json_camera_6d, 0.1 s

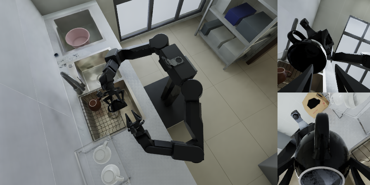R -134 69 844, 42 91 -2, -70 34 62, 99. L -55 124 815, -50 -86 7, 84 -51 -17, 40. Base. Camera 1221, 0 -39 -92
{"right": {"position": [-0.134, 0.069, 0.844], "rotation": [-0.571, 0.245, -0.784, -0.704, 0.345, 0.621], "gripper": 0.099}, "left": {"position": [-0.055, 0.124, 0.815], "rotation": [-0.185, 0.026, -0.982, 0.843, -0.509, -0.172], "gripper": 0.040}, "base": [0.000, 0.000, 0.000]}

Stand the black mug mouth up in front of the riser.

{"right": {"position": [-0.135, 0.066, 0.841], "rotation": [-0.572, 0.236, -0.786, -0.707, 0.344, 0.618], "gripper": 0.058}, "left": {"position": [-0.056, 0.123, 0.816], "rotation": [-0.184, 0.028, -0.982, 0.845, -0.506, -0.173], "gripper": 0.040}, "base": [0.000, 0.000, 0.000]}
